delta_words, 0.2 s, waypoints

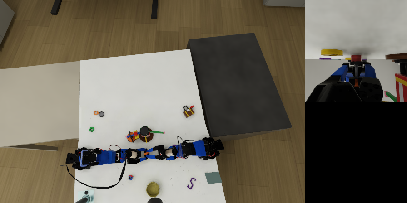R -38 844 11, -100 2 -9, -9 3 100, 9. L -51 868 20, 88 46 4, -5 0 100, 32. Camera 894, -1 94 33, 100 1 0

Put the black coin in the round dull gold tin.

R right 0 tipaway 0 close 9 L right 5 down 7 open 1
